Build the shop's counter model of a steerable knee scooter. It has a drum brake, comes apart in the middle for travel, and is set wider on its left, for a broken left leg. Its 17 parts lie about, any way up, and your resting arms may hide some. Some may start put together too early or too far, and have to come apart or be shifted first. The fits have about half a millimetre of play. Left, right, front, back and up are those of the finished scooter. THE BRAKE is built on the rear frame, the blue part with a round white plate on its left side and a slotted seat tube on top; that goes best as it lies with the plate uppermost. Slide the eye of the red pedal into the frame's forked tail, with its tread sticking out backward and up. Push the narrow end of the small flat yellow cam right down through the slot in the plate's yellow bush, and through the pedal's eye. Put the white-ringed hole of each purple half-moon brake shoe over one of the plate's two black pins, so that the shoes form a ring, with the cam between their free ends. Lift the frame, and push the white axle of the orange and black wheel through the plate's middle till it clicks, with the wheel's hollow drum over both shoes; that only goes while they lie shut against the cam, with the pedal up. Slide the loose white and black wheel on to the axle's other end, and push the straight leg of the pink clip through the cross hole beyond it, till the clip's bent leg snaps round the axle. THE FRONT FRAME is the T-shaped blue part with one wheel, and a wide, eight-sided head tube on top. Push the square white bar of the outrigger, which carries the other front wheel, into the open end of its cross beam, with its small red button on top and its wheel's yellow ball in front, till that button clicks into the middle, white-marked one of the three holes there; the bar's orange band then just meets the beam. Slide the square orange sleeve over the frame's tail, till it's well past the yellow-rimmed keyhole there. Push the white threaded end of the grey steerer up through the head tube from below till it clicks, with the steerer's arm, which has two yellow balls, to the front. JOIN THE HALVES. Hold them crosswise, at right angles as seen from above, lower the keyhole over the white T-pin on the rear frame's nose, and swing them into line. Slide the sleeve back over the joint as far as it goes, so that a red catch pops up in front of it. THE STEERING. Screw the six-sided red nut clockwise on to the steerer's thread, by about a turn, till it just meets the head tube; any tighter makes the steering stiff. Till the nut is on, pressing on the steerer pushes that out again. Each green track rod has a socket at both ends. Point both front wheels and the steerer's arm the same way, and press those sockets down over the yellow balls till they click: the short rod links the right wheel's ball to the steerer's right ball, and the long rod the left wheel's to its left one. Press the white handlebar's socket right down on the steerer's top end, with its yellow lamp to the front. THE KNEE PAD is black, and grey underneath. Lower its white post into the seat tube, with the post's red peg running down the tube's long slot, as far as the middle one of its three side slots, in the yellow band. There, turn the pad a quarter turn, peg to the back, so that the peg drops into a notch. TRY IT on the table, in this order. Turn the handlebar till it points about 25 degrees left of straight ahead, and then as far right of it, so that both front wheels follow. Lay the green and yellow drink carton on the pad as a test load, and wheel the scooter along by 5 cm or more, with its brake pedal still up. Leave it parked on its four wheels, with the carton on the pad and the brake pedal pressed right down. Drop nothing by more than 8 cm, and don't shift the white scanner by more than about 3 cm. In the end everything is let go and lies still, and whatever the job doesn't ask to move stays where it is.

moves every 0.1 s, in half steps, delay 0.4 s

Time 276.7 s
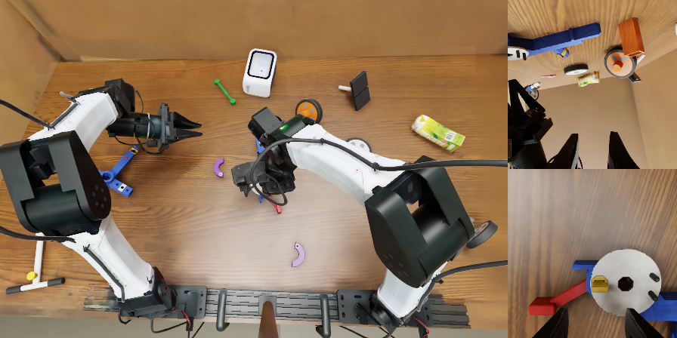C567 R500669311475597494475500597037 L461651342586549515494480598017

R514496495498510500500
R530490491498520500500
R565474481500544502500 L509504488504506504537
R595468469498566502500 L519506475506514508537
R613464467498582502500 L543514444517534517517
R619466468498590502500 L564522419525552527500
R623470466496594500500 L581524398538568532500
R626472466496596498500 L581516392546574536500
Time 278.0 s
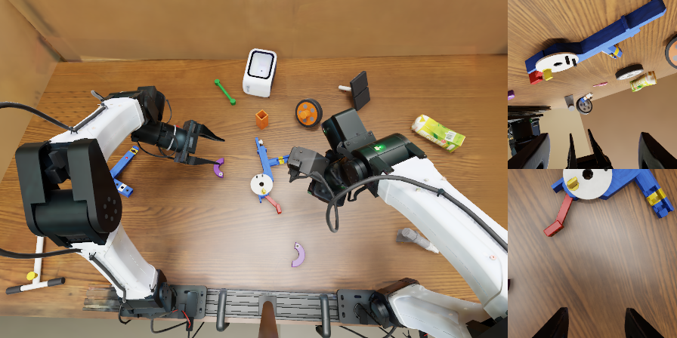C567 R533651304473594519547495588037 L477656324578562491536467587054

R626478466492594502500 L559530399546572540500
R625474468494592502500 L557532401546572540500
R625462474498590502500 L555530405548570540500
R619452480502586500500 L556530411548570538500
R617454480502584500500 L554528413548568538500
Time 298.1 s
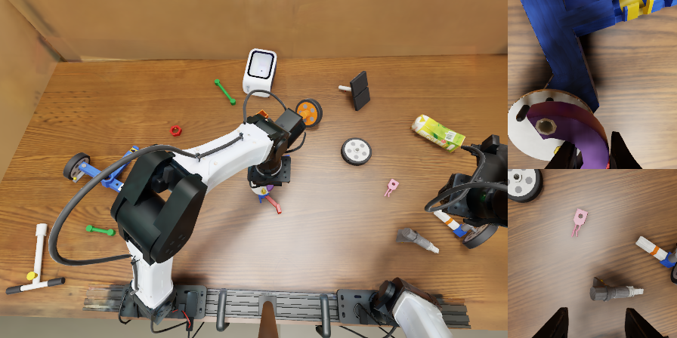C567 R587631290509594533596500472037 L502678315506600499600494492019

L517444517510500492490
L515456515510500492490
L513466513508500492490
L511470512506500494490
L508476508504500494490
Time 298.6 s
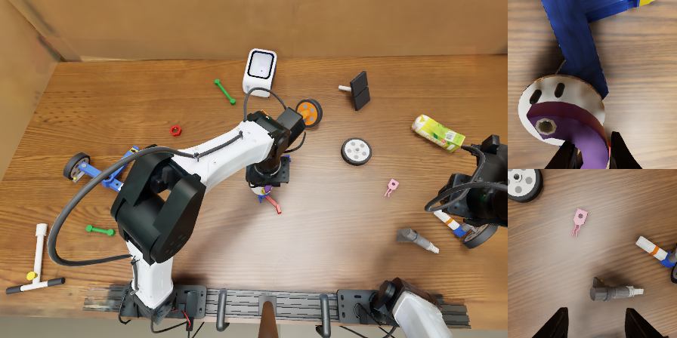C567 R587631290509594533596500472037 L501676314503600497600496492019

L508480508504500496490
L508480506
L508480506
L508480508504500496490
L508480508
L508480508
L508480508504500496490
L510480510506500494490
L508482510504500494490
L506484508504500496490
L508486506
L504488502
L502490500
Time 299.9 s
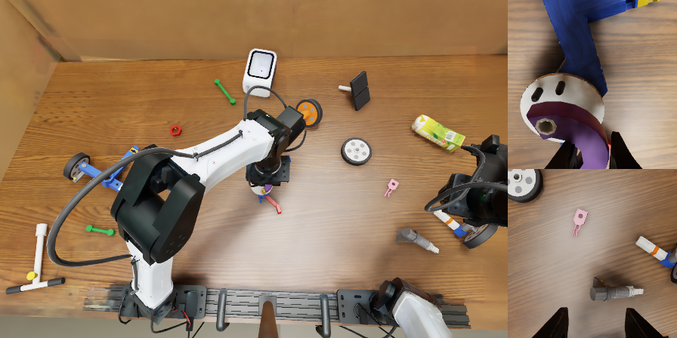C567 R587631290509594533596500472037 L502675314503600497600497493019

L502492500
L502494500
hold
hold
hold
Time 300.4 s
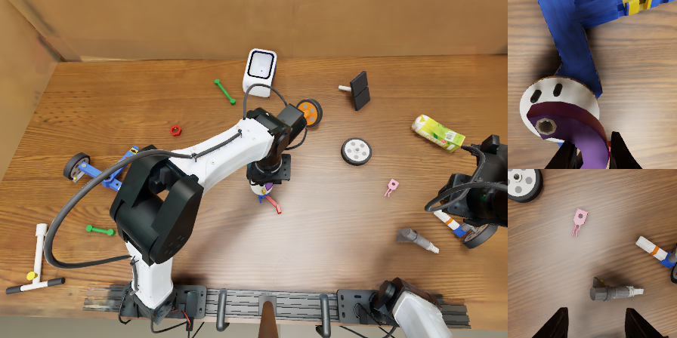C567 R587631290509594533596500472037 L502674315505600499600495493019

L498500500500502498490
L498498502500504496490
L496500504500506494490
L496504504500508494490
L494514500500506498490
L494522496
L492524490
L489528486496502506490
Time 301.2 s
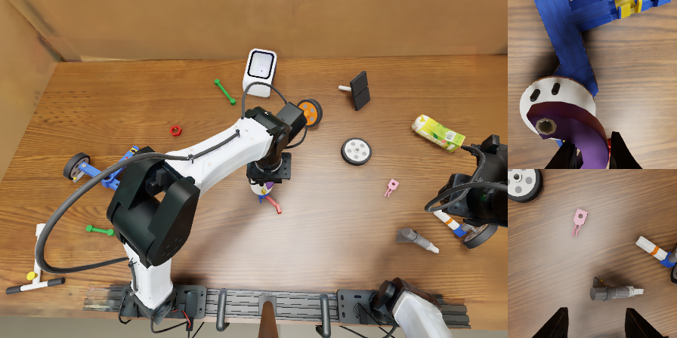C567 R587631290509594533596500472037 L503672316507600500599493491019

L489530486496502506490
L489530486496502506490
L487530487494502506490
L487528487494502506490
L489528486494502506490
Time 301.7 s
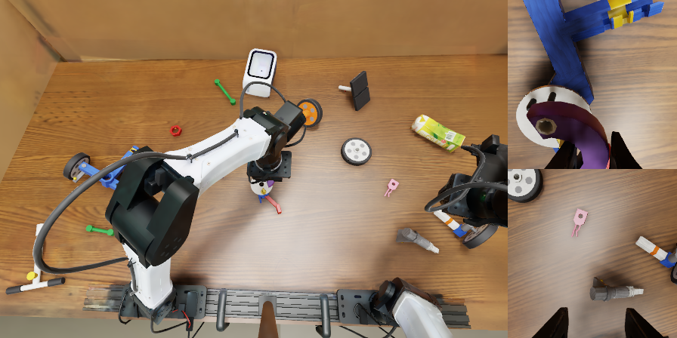C567 R587631290509594533596500472037 L504673317509600502599492491019

L487528487494502506490
L487528487494502506490
L487528487494502506490
L490524490496502506490
L494518494
L496514496
L496514498
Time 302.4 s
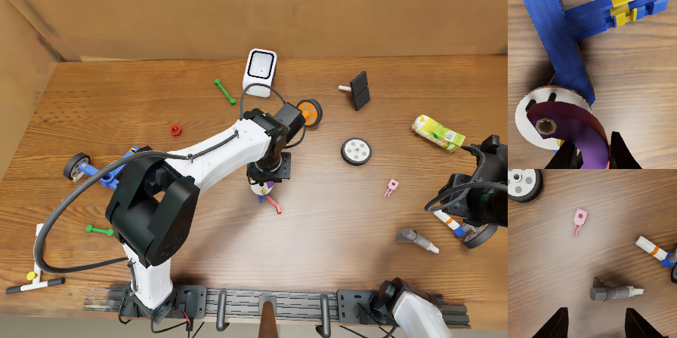C567 R587631290509594533596500472037 L503674316508600501599492491019

L498512498
L498508498
hold
hold
hold
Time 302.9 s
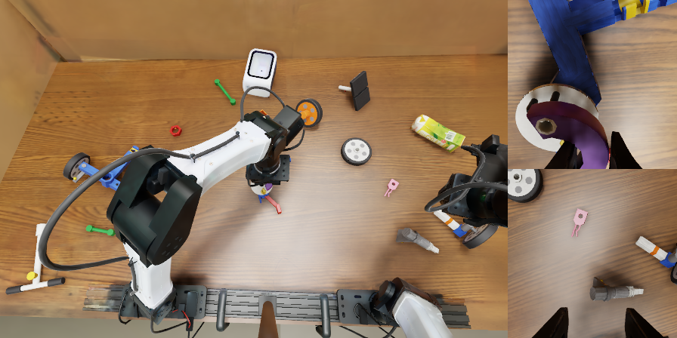C567 R587631290509594533596500472037 L502676315506600500599494490019

L502502498
L502504500
L500508500
L500510500
L498510498
L498510500
L500508500
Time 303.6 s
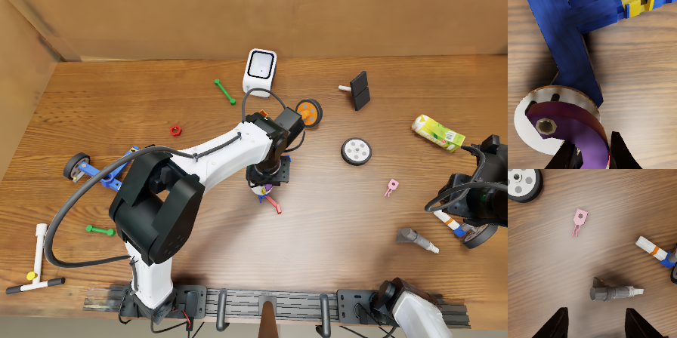C567 R587631290509594533596500472037 L502677315506600500599494490019

L500508500
L498506500
L498504500
hold
hold
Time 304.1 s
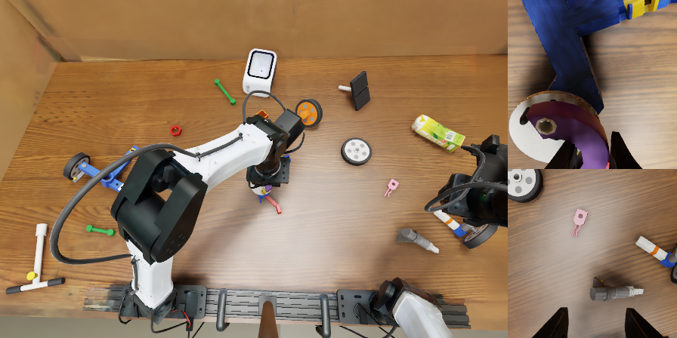C567 R587631290509594533596500472037 L502679315506600500599494490019

hold
L500506502
L500510502502498498490
L498510502
L498504500
hold
L500500500500500500490
hold
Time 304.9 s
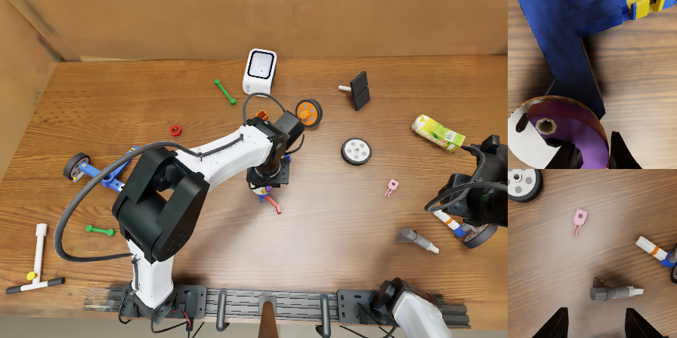C567 R587631290509594533596500472037 L502681315506600501599494490019

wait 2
L500500500500502500490
L498500498500506500490
L498500498500510500490
L496500496500514500490
L496500496500516500490
L496500496500516500490
L496500496500512500490
L496500496500508500490
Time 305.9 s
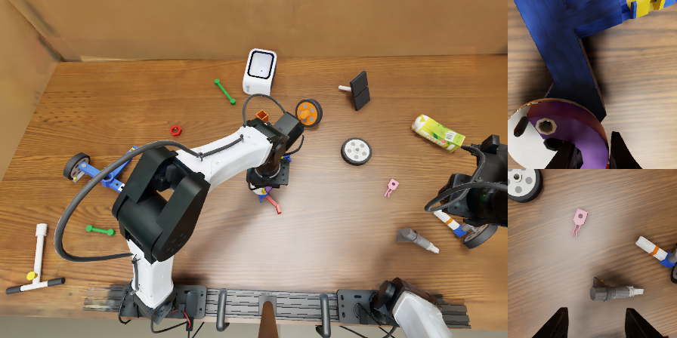C567 R587631290509594533596500472037 L502681315506600501599494487019

L496500496
L496500496
L496500496
L496500496
L496500496
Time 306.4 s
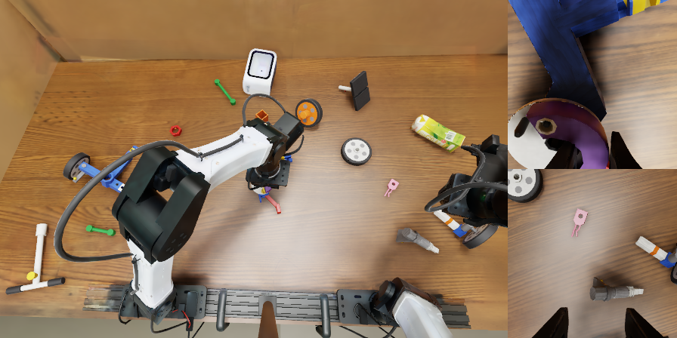C567 R587631290509594533596500472037 L502681316506600500598494481019

L496500496
L498500498
L500500500500500500490
L500500500500500500526
L500500500500500500526
L498500500500500500519
L496502500
L496502500
L496502500
L500492506
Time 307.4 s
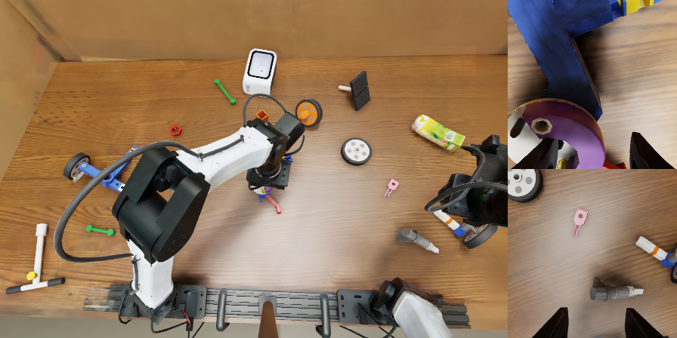C567 R587631290509594533596500472037 L503681315507600501598493481044

L504484510502500500500
L506474510
L509464512
L509450512
L511436515506498494500
L511434515508500492500
L515434517510500490500
L517440519511500487500
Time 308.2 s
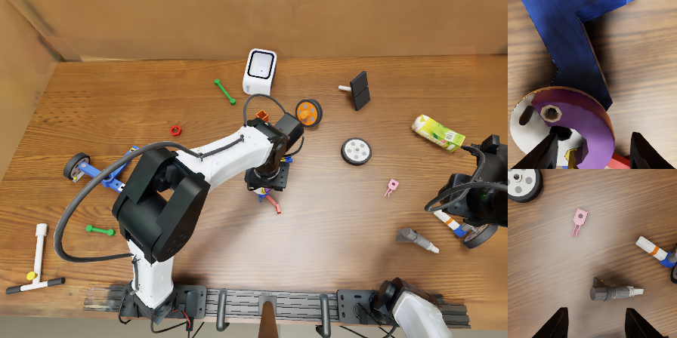C567 R587631290509594533596500472037 L501680314503600498598496480044

L519444521511500487500
L519448521511498487500
L519450521511498487500
L519450521511498487500
L519450519511498487500
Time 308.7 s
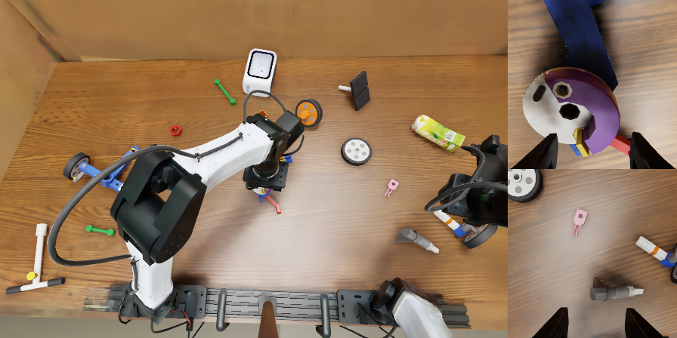C567 R587631290509594533596500472037 L500677313501600496598498480044

L517458517510498490500
L510474510504498494500
L504494502
hold
L500504500
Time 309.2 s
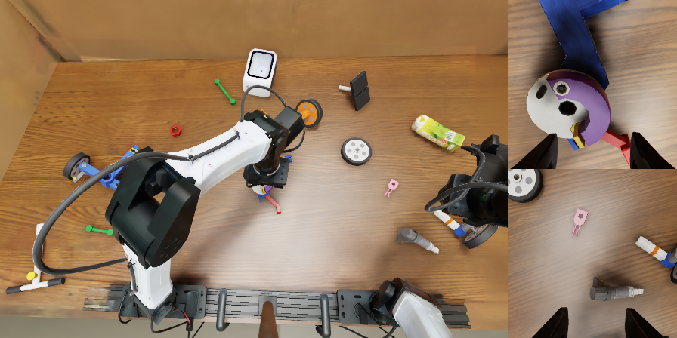C567 R587631290509594533596500472037 L501672315505600500598495480044

L500504500
L500504500
L500504500
L500504498
L500506498
L500506498
L498506498
L498506498
L498506498
L498506498
L498506498
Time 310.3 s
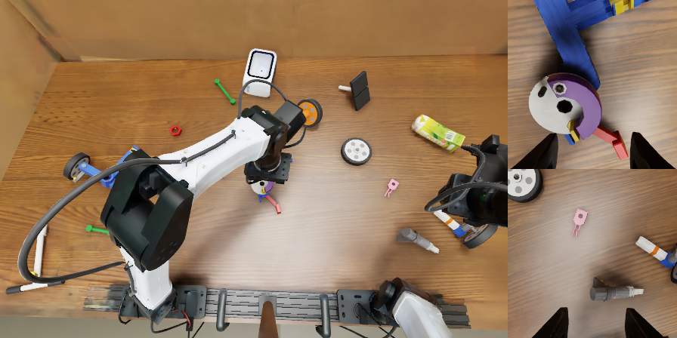C567 R587631290509594533596500472038 L502670315506600501598494481044

L500506498
L498504498
L498504498
R486506505502492502540 L486498495502498502500
R471512511504486504540 L472492491
R433526525508468506537 L435478483506492502500
R401542533508454510520 L409454478512488499500
R378550536511446514509 L393428479520486499500
R370554536509444516500 L389422481524486499500
R368554534509444518500 L381430478522486503500
R367554532507444518500 L375438472520486507500
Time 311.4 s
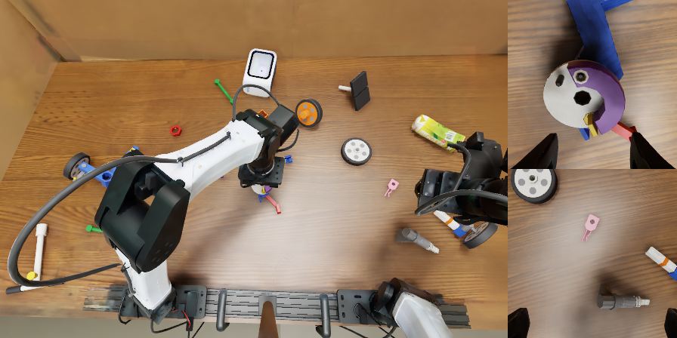C567 R579634294504593538599500488096 L493671312504600498599496485044

R369558530505444518500 L372442470518488507500
R369562530503444516500 L374444468518488507500
R369564526503442514500 L374444468518490509500
R369564524503440512500 L376446468518490509500
R371564522503438512500 L376448468518492509500
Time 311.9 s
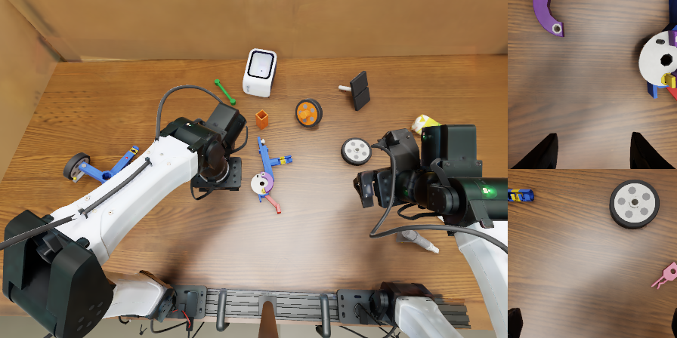C567 R553643306480587545595506531096 L470657307505599511600495500044

R373562522502436510500 L376450466516492509500
R375562520504434510500 L378452464514494509500
R371554526509432512500 L384452464514498509500
R368538536513432513500 L392450467514500509500
R364530541515430515500 L401444473516504507500
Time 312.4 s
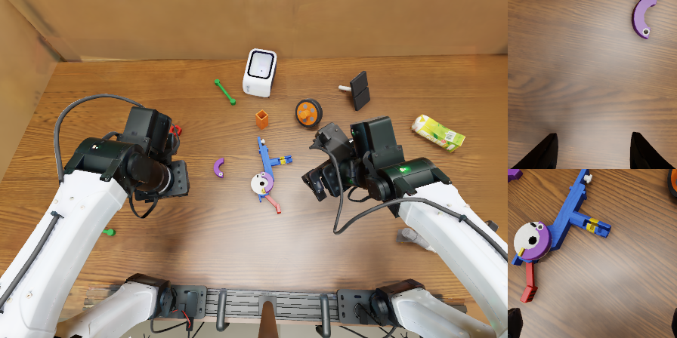C567 R526654316457582539575508566096 L444645302501597522599496516044

R364530539515430515500 L427448485516508505500
R364532539517428517500 L453456490514512505500
R369536532517434517500 L484470497512514503500
R375536530515438515500 L496478500510514504500
R405530515511454514500 L504482502508512504500
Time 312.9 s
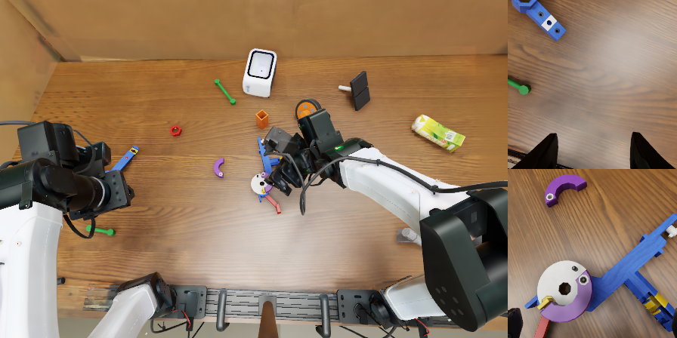C567 R501667325441578521541507591096 L419637295494596527595498530044

R430522505507468512500 L504482502508508504500
R464510498502482508500 L504482502508506504500
R478500501502490508500 L502482502508506504500
R486496501502494506500 L502484502506504504500
R488496499500494506500 L502490502
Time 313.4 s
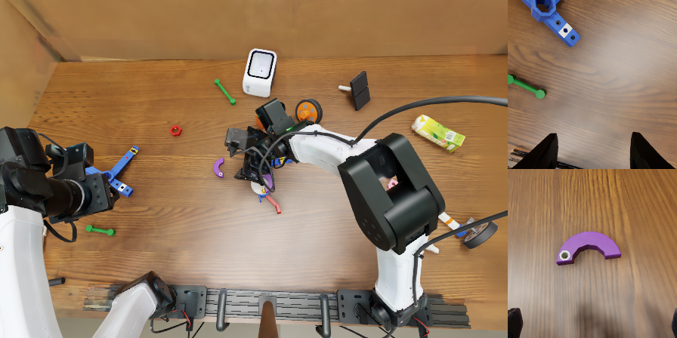C567 R480676331432573505509502600096 L416635294495596529596497526044

R490498496498494504500
R490498496498494504500
R490500496498496504500
R496502494
R498504496
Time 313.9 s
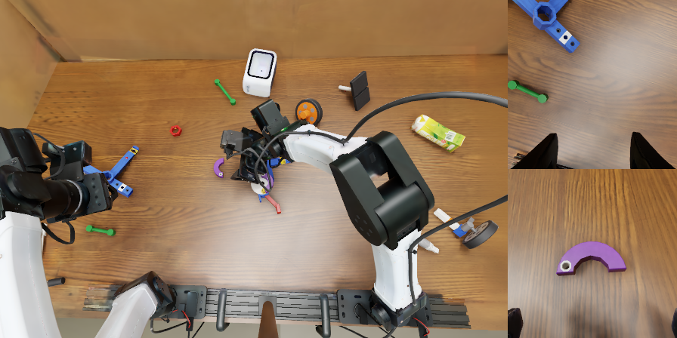C567 R478676331431572504506500600096 L416633294494594532597498524044

hold
hold
hold
hold
hold
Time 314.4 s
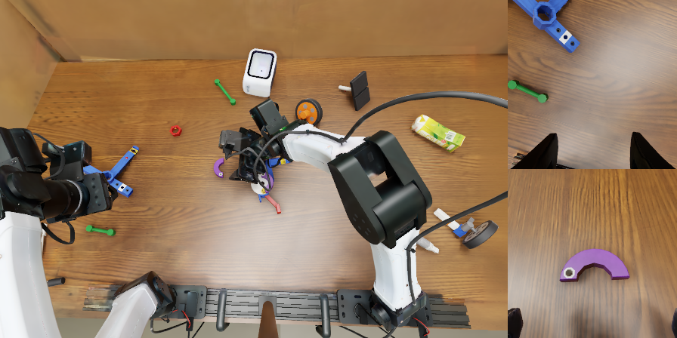C567 R477676331430571502504501600096 L416633294494594532597498524044

R492504502502498500491
R484512501502496498491
R476520499502494498495
R472526497502494498500
R476526499
R484516503
R488512505504500498500
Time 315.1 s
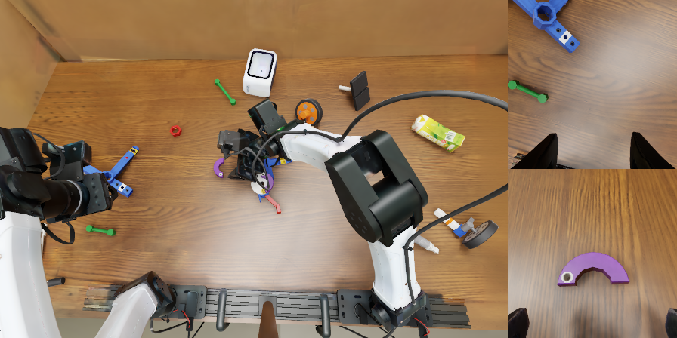C567 R474677331429571501502501600088 L416633294494594532597498524044

R488510507
R488514507
R490518506
R494514506
R494512508
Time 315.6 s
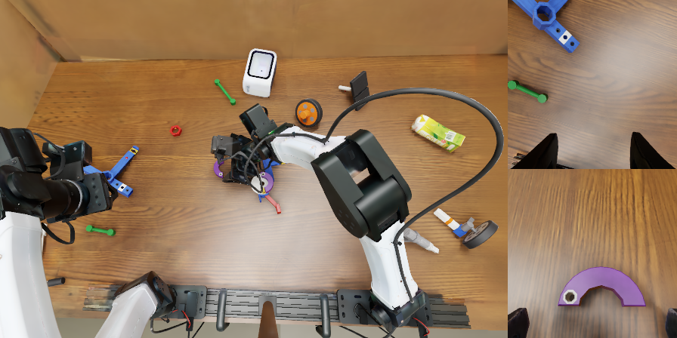C567 R470681330429571499499500600088 L417633294494594532597498524044

R492512508502504496500
R494510508502504496500
R498508506502506496500
R502506506502506498500
R504504506502506498500
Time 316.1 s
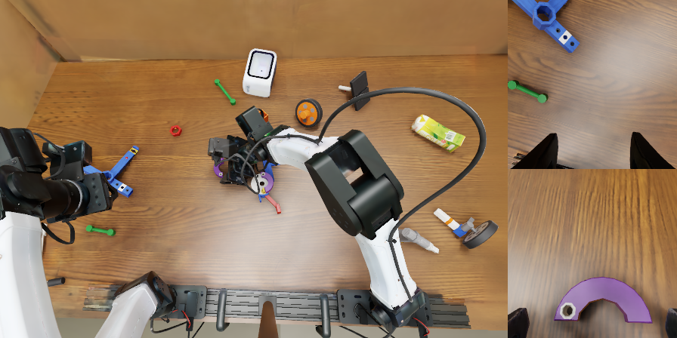C567 R468683330429571498498500600088 L417633294494594532597498524044

R506506504500506496500
R506508502498506496500
R506508502498504496500
R506506500
R504506498
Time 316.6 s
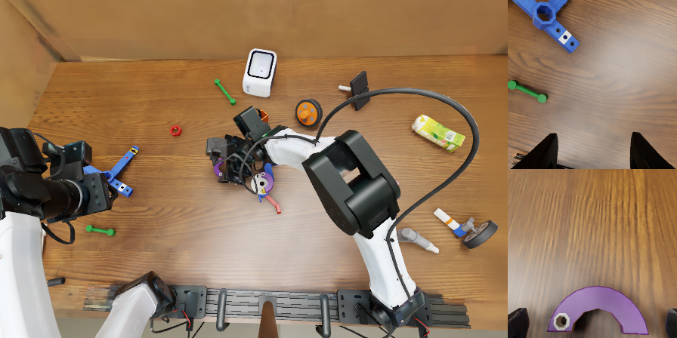C567 R467683331429571499498499600088 L417633294494594532597498524044

R504504498
R504504498
R502504496
R502504498
R502504498
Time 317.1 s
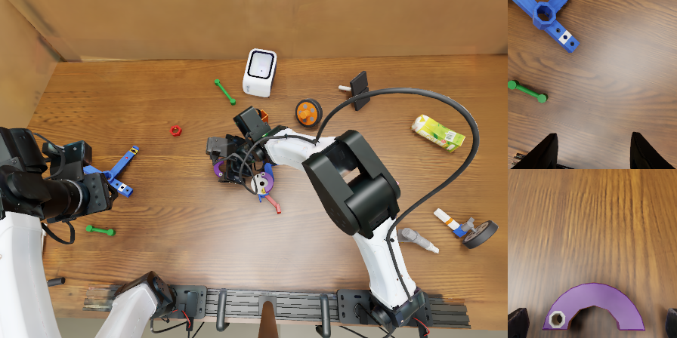C567 R467684332430571501500499600088 L417633294494594532597498524044

R502504498
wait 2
R502502498500500500460
R502500498500500500460
R502500498500500500475
R502500498500500500481
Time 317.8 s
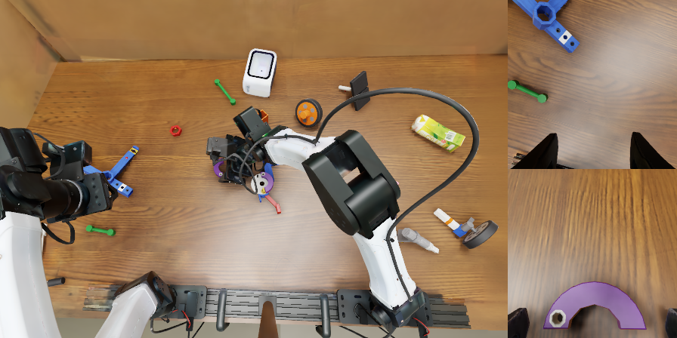C567 R468684331430572500500499600088 L417633294494594532597498524044

R502500498500500500481
R500500500500500500481
hold
hold
hold
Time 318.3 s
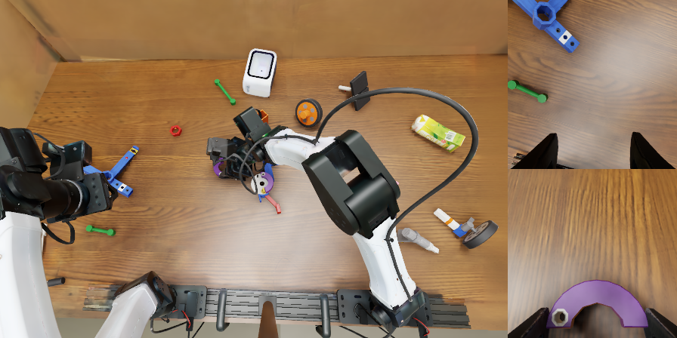C567 R468684331430572500500500600061 L417633294494594532597498524044

hold
R502486500498502500490
R504472500
R518452503482514503490
R530430507468524506490
R543420514452540510490
R551412530445550515490
R552404534439556517490 L514504507500504496500
R548398532437558519490 L529508515502508490500
R542394532437558523490 L564516533503516478500
R540390534439558523490 L595524549504522466500
R544390534437558523490 L621532562502526456500
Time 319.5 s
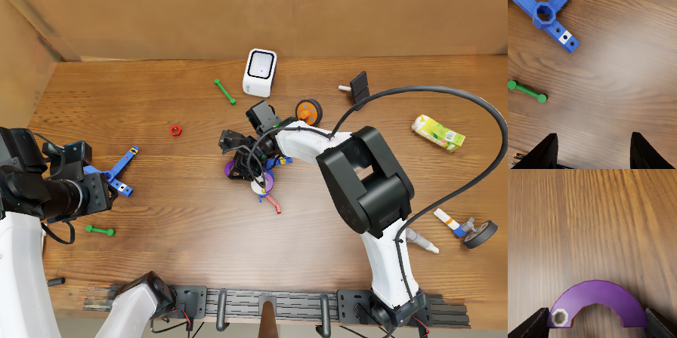C567 R480681329432573491524534591061 L417633295494594533597498523044

R544390534437558521490 L633540560500526450500
R544390536437558521490 L639546555497528446500
R546390536439558521490 L641548551493528444500
R548398536441558521490 L642548547491530444500
R550406536439558521490 L642546545491530444500
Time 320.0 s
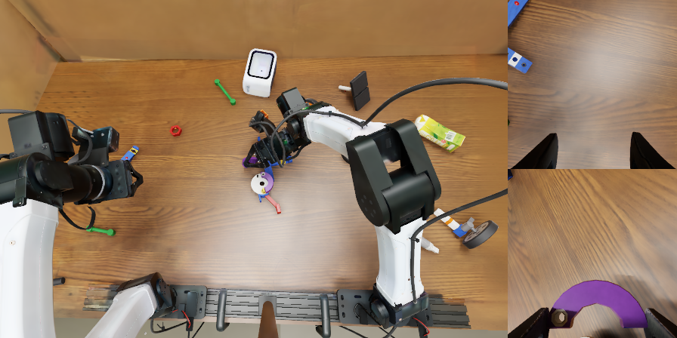C567 R492673331425565486552571548061 L434634306514592538598483505044

R553418529437558519490 L642546541491530444500
R555430525433558517490 L642544539489532444500
R557438519431558517490 L640546533487534447500
R559442515429558515490 L638546533485534447500
R561444515429556515490 L636540533487534449500
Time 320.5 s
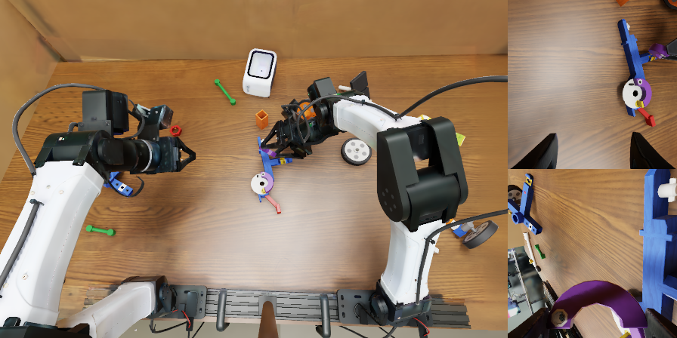C567 R504664335417554491555583491061 L461640322548580536588455483044

R561444517429556515490 L636532535489536448500
R561444517431558515490 L634520542493536448500
R563446517429558515490 L632516544493536446500
R561448517431556515490 L626522534490534452500
R559448517433554515490 L621528524488532457500
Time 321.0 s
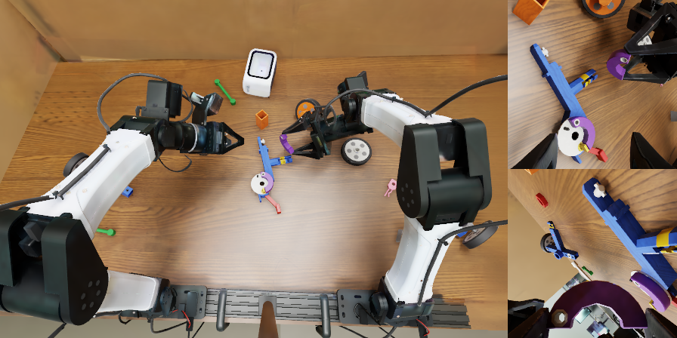C567 R517661339412548499537567435061 L489649334576561522565432465044

R547452512447544513490 L595524509486524469500
R534454508460534510490 L568522497485518481500
R518456505478522509490 L534514492485510489500
R508460504490512506490 L516508495492506492500
R504462504498506506490 L504510494492504494500
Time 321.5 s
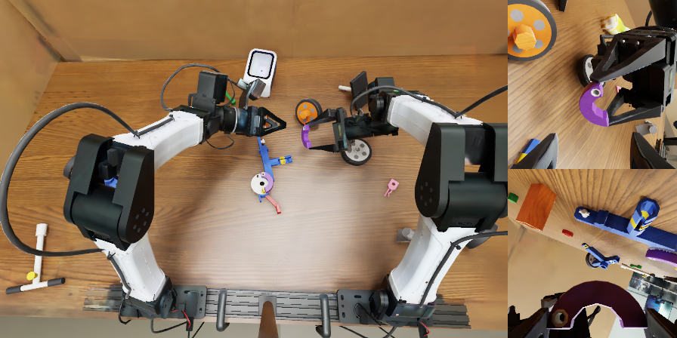C567 R529659341412546510505530405061 L515653345593537507536420452044

R504462506504504504490 L502514494494504496500
R504462508506502504490 L502514494496506496500
R504462508508502504490 L502514494496506496500
R504466510508502504490 L502514496496504496500
R504472510508502504490 L500508498
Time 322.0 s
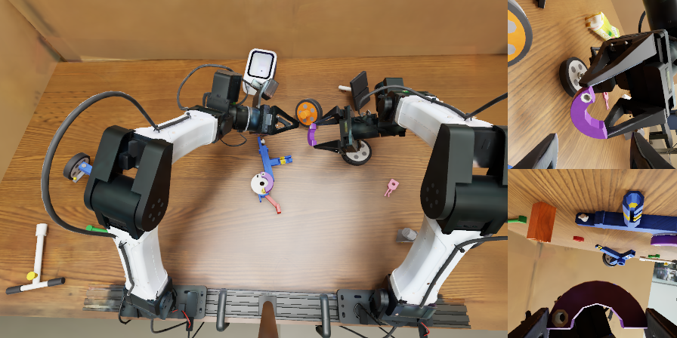C567 R531658341412546511496517402061 L519653345594534504532417455044

R502484508 L498504498
R500492506 L498504498
R500496506 L498504500
R500496506 L498504500
R500496506 L498504500
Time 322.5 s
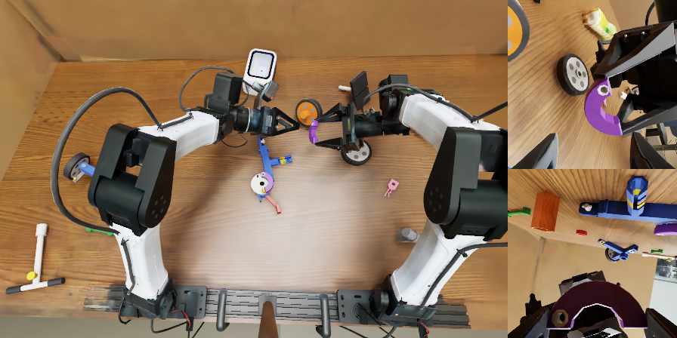C567 R532654341411544513495519402061 L520654344595532501529415455044

R500498504 L498504500
L498504500
L498504498
L498504498
L500504498
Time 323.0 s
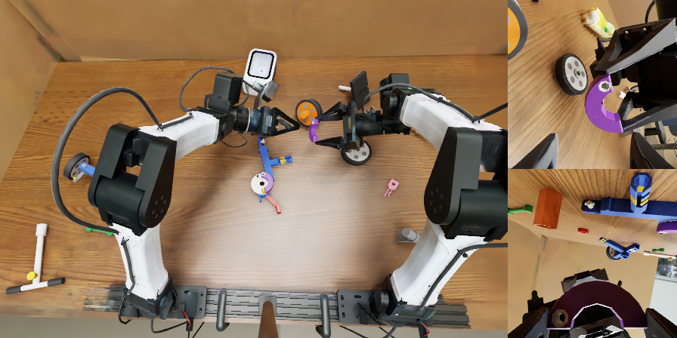C567 R532653342411543514495520402061 L520654344595532501529415455044

L500504498
L498504498
L498504498
L498504498
L500504498
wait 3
L510504500
L520506499
L534512498
L544518496
L546516496
L532508500
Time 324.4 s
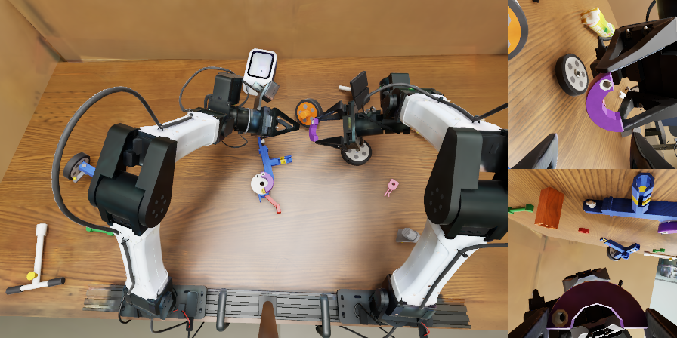C567 R532653342411543514495520402061 L520654344595531501529415455044

L526502507
L525496511
L526496509
L528494509
L527488511508498500500
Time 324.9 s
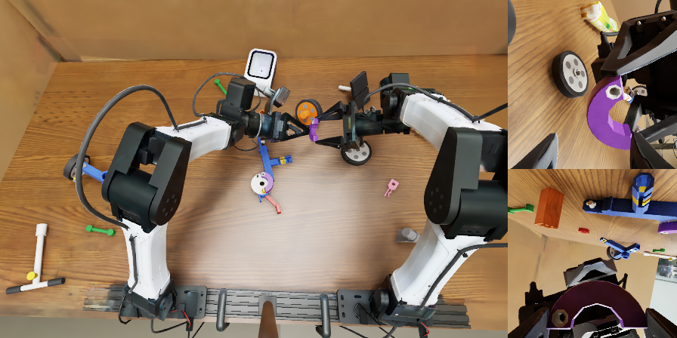C567 R532653342411543514495520402061 L527658342595532500529414457044

L527488513508498500500
L529488515508498500500
L527488513506500500500
R496498498 L523486511506500500500
R496496498 L521486511506500500500
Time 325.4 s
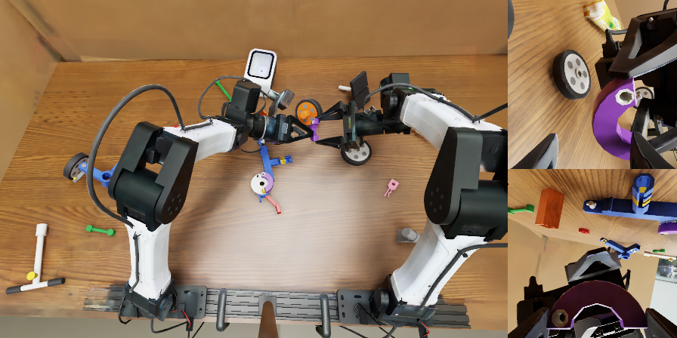C567 R532653342411543514494520402061 L529660342594533501530414458044

R494496498 L519486511506500500500
R494496498 L518484509506500500500
R494496498 L518484509506500500500
R494496498 L516486507
R496498498 L510492504
L496500504
